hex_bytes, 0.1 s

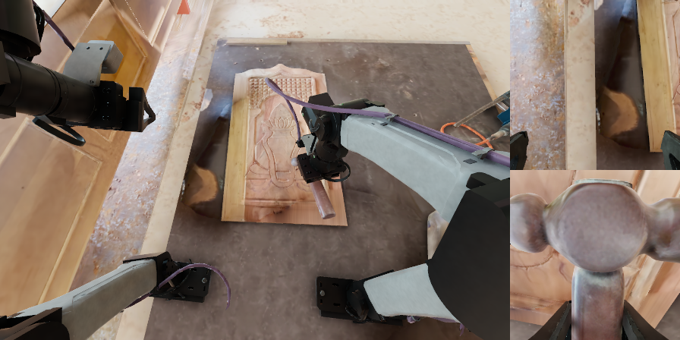R 138 524 208, -2 100 -2, 97 2 22, 30. L -253 293 246, 4 88 47, 99 1 -10, 90. Camera 601, -4 91 40, 100 4 0

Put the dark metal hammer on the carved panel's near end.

7E57868497FD8017E2FFF800800800800800800000
